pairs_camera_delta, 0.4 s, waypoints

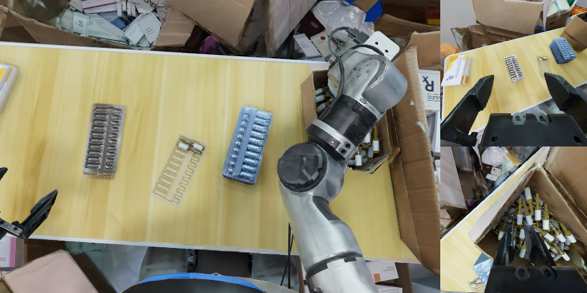R 223 -102 683, 23 -3 97, 73 67 -16, 14. L -281 56 546, 35 -59 73, 91 39 -13, 81. Camera 753, 0 -22 -98

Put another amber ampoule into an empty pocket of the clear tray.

R: position x=+5 y=+3 z=+22 rotation rx=-0.2 ry=-0.1 rz=+0.1 grip=+1 | L: position x=+1 y=+0 z=+0 rotation rx=+0.1 ry=-0.2 rz=+0.1 grip=+1
